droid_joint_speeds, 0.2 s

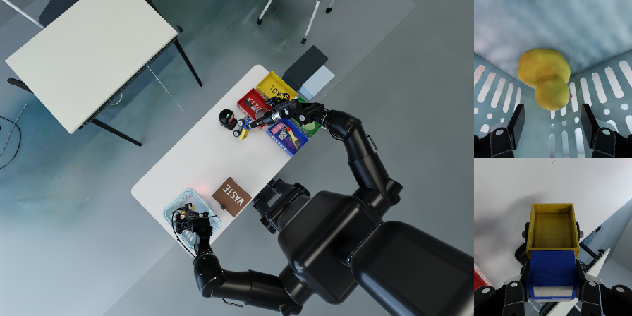R joints 78 -22 -44 43 -15 28 28, 528 -180 137, 46 59 -66, 4 73 68, 47. L joints -86 30 55 -70 -8 11 28, 430 438 78, 32 38 -87, -76 65 1, 62. Camera 385 66 1047, 7 -7 -100, -71 -71 0

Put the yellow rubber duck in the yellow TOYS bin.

[-0.07, -0.12, 0.08, 0.06, 0.19, 0.00, 0.00, 0.98, 0.09, -0.04, 0.00, 0.11, -0.02, -0.02, -0.05, 0.28]
